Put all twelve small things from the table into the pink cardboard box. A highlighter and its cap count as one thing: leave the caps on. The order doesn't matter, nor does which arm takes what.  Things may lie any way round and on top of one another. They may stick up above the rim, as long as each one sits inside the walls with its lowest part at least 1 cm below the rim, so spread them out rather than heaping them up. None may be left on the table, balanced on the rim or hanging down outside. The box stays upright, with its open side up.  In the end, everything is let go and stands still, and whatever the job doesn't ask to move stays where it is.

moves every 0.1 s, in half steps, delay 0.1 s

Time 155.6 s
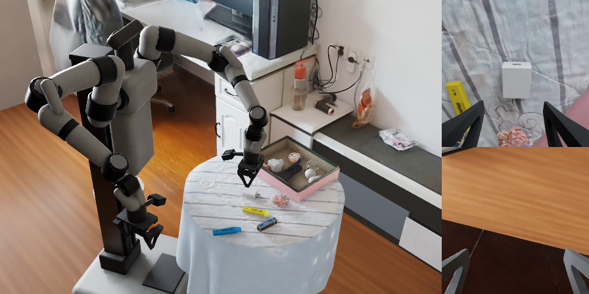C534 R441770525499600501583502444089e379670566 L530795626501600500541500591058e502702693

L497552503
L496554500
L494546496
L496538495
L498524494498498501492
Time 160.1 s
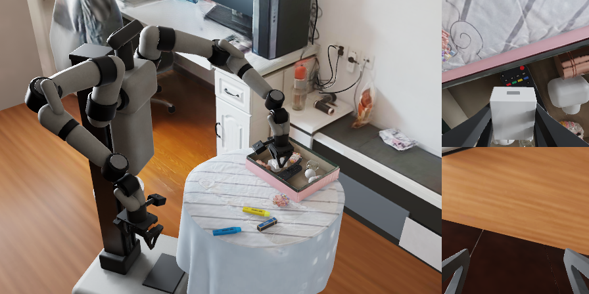C534 R441770525499600501583502444089e379670566 L559790646501600500459501591036e501699700

L506548498499484503490
L503542490498492501490
L504526494
L505518496
L504518494
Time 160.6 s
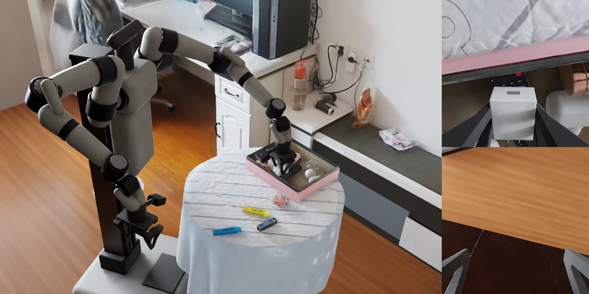C534 R441770525499600501583502444089e379670566 L560799647498600500452499588036e502704698

L503518492
L500518494
L502514493
L503510492
L503510492
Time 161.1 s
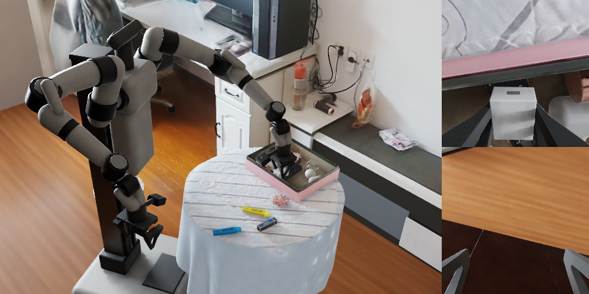C534 R441770525499600501583502444089e379670566 L560802647499600501452499588036e502706697

L502512493
L502512493
L502508493497500499514
L502504493497500499512
L502502493497500499508
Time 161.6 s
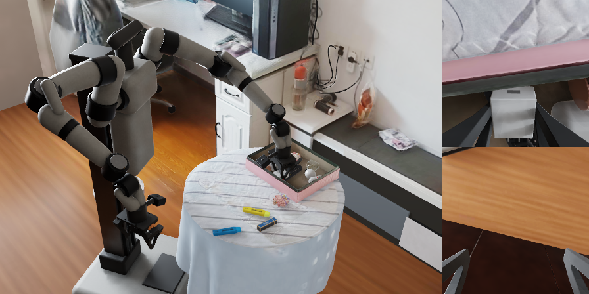C534 R441770525499600501583502444089e379670566 L560804647499600500451499587046e502708696

L502502493
L502502493
L502502495
L500502494
L500502494
L500502494
L500502496
L500502496
L500502496
L500502496
L500502496
L500502496
L500502496
L500502496
L500502496
L499502496
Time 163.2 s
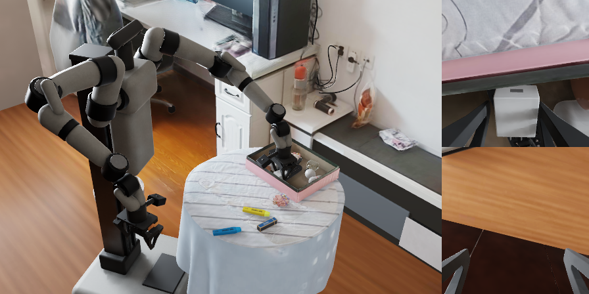C534 R441770525499600501583502444089e379670566 L561804646499600499451500587046e502708696

hold
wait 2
L500482500
L500464500
L499434496502504499500
L501416497503508497500
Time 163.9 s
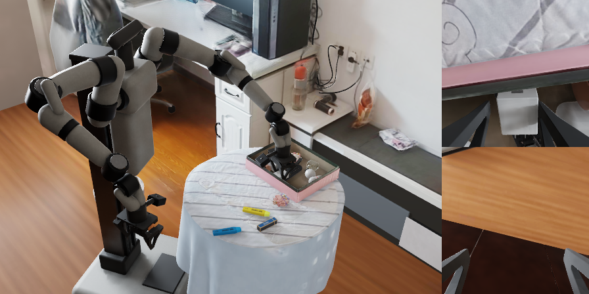C534 R441770525499600501583502444089e379670566 L559800644499600498453501588046e502706697

L491424482501516497500
L477442468502524499500
L464464456503528501500
L459476449503528501500
L457484444500530500500
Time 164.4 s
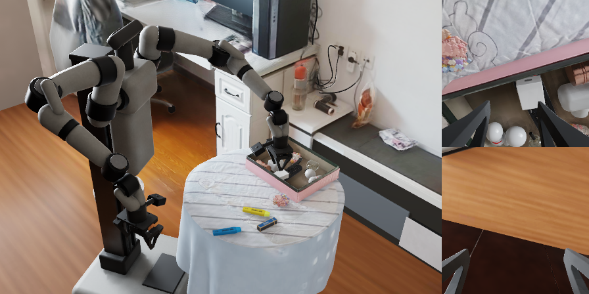C534 R441770525499600501583502444089e379670566 L554786636500600498471501596046e502698698

L457486439502532499500
L458494441502530499500
L457498439502530499500
L456504442502530499500
L456508442503530501500
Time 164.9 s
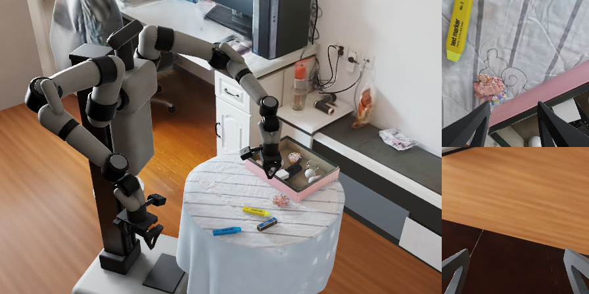C534 R441770525499600501583502444089e379670566 L543784620500600498497502600046e502698691

L459514443503530501500
L460520447503530501500
L474512467500518500500
L478512470500514500500
L484516474502516499500
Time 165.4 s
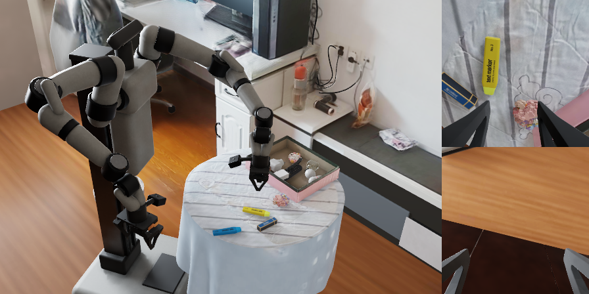C534 R441770525499600501583502444089e379670566 L535788610500600500517500599046e502701683

L477520468500516500500
L478512472498512501500e498520484
L486512482498508501500
L492514490501506502500
L490516491
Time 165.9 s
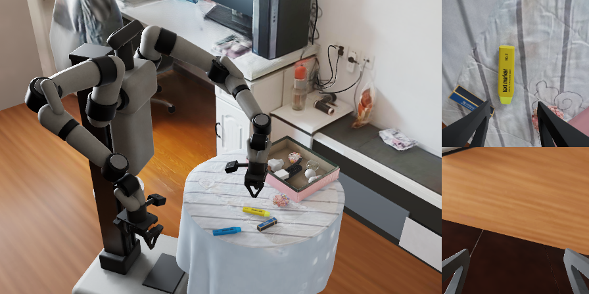C534 R441770525499600501583502444089e379670566 L532792605500600499528501596046e502705678

L492510490500504500500
L495508491
L497508493500504500500
L495510491
L494508490
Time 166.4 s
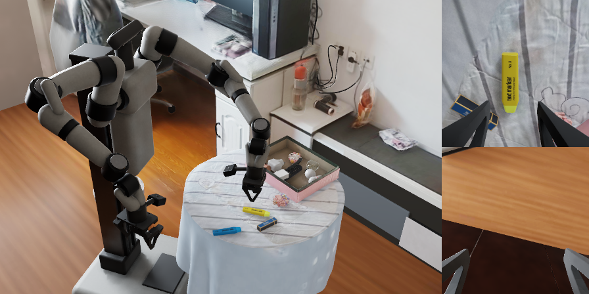C534 R441770525499600501583502444089e379670566 L530794603500600500530500595046e501707676

L495506493
hold
hold
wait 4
L500516500
L499534498
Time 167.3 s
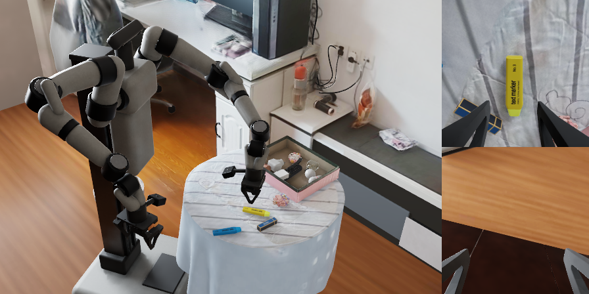C534 R441770525499600501583502444089e379670566 L530796602500600499531501595046e501709674

L496552500
L493554498
L492546497
L492536497
L494524496500504500494
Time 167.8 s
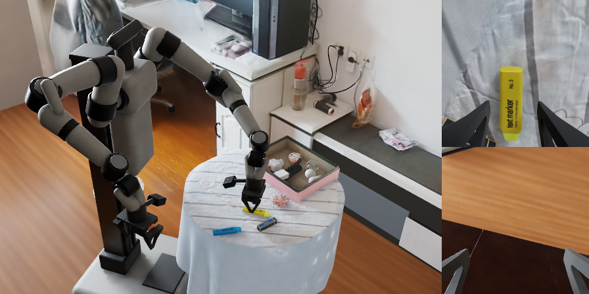C534 R441770525499600501583502444089e379670566 L530808602500600500530500595046e499714671

L495516498500504500494
L497508497500502500489
L497502499501500502489
L497500499501500502489
L497498499500500500489
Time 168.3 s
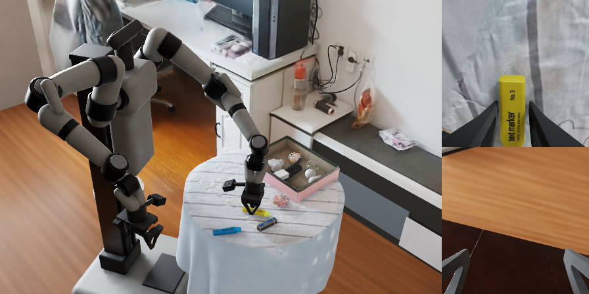C534 R441770525499600501583502444089e379670566 L530810602500600500531500595027e499716669

L496500500500502500489
L499500503500500500489
L499500503500500500489
L499500503500500500494
L501500504500500500494
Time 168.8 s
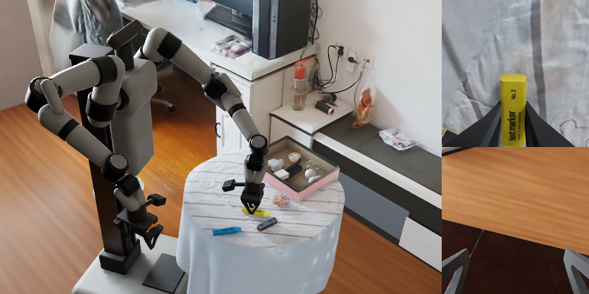C534 R441770525499600501583502444089e379670566 L529809601500600499532501595021e499715670

L502482506502500499494
L502462506503500501504
L506430504
L508408505
L512418508
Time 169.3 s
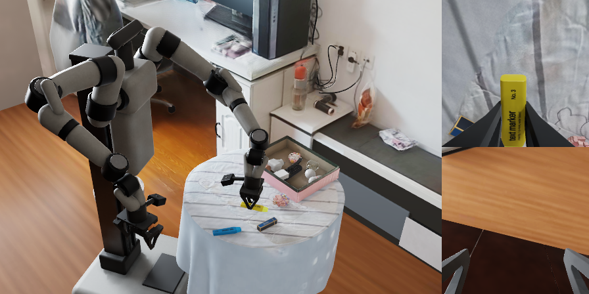C534 R441770525499600501583502444089e379670566 L528798600498600498532502595021e500711672

L513440510
L507474512
L504492511
L503500507
L503500507
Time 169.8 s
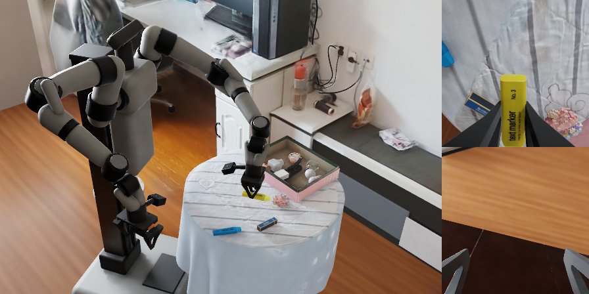C534 R441770525499600501583502444089e379670566 L529791601499600499532502595021e501706675

L502498506
L502498506
L502500506
L502500506
L502498506
L502498506
L502498506
L502500506
L502500506
L502500506
L502498506
L515490516502494499500
L525482525502486499500
L543478539501474497500
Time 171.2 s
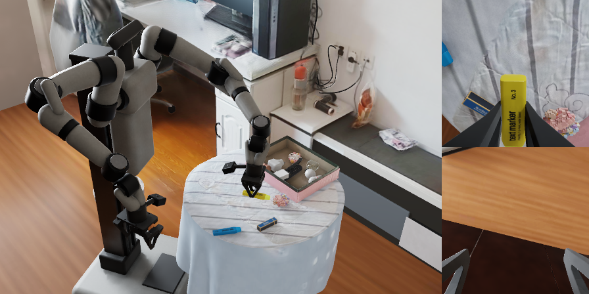C534 R441770525499600501583502444089e379670566 L531789603499600499528501596021e501705677

L552478546501466497500
L557482553502462499500
L555484554502462499500
L554488550502462499500
L553486548502464499500
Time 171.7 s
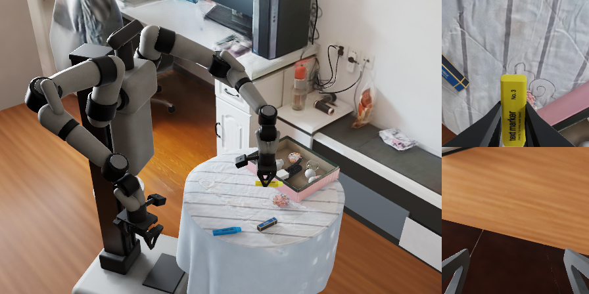C534 R441770525499600501583502444089e379670566 L543786613500600499497501600021e502701684

L555490547500462500500
L559492552500460500500
L558496555502460499500
L555502554502462499500
L551508549501464502500
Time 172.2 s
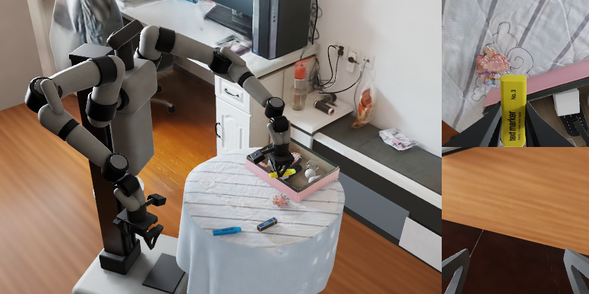C534 R441770525499600501583502444089e379670566 L557784624501600499465502594021e503701688

L549512550501462502500
L547524548501462502500
L542534542501464502500
L525554527501476502500
L504566505501492502500
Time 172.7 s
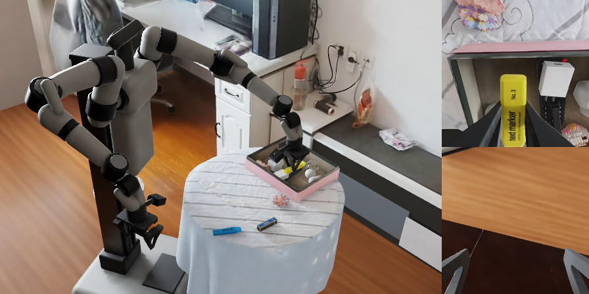C534 R441770525499600501583502444089e379670566 L570790636501600500437500578021e503704687

L493546492
L492538490
L502536493
L498540494
L491532493e498524494
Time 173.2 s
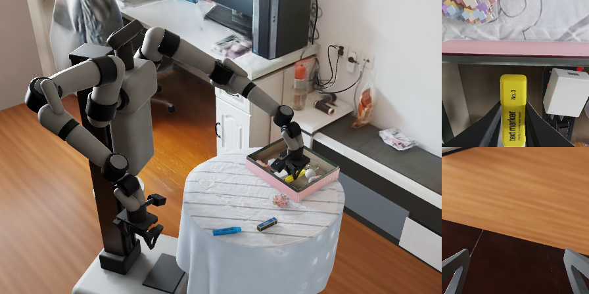C534 R441770525499600501583502444089e379670566 L570801636500600500436500577021e503710683

L495524491
L496520495
L494520496
L494520496
L498516494
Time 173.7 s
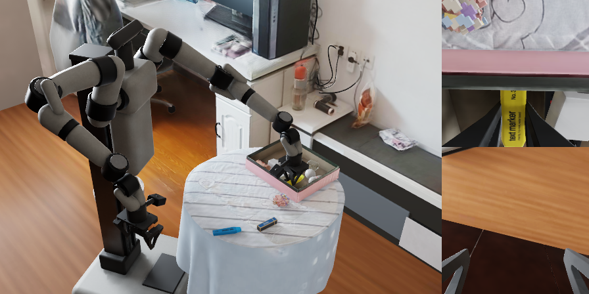C534 R441770525499600501583502444089e379670566 L570806636500600500436500577021e503714681

L497510493
L495510493
L498512494
L499514496
L496510495498502501514
